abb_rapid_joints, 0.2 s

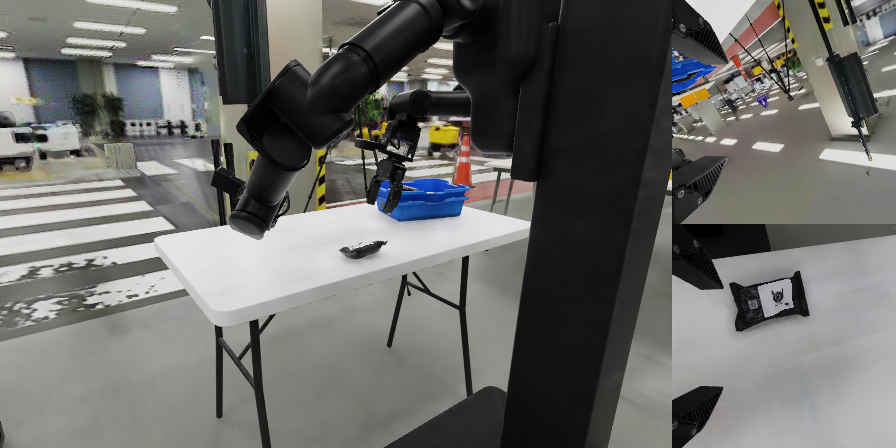R joints -64 -24 83 -103 -67 71 -5, 361 34 102, 8 31 -95, 97 -25 0, 103. L joints 6 58 -25 -84 111 7 -61, 442 289 257, 68 -67 30, -49 -11 86, 98. Camera -535 808 403, 79 -55 -27, -57 -82 0
T_ROB_R: MoveAbsJ [-63.8,-24.3,83.1,-103.3,-66.8,71.2,-4.9], vmax, fine, tool0;
T_ROB_R: g_MoveTo 103.4;
T_ROB_L: MoveAbsJ [5.6,57.7,-24.7,-83.6,110.9,7.2,-61.3], vmax, fine, tool0;
T_ROB_L: g_MoveTo 98.1;

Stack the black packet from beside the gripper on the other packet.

T_ROB_R: MoveAbsJ [-66.4,-16.2,91.1,-101.3,-59.5,68.0,2.6], vmax, fine, tool0;
T_ROB_L: g_MoveTo 97.8;
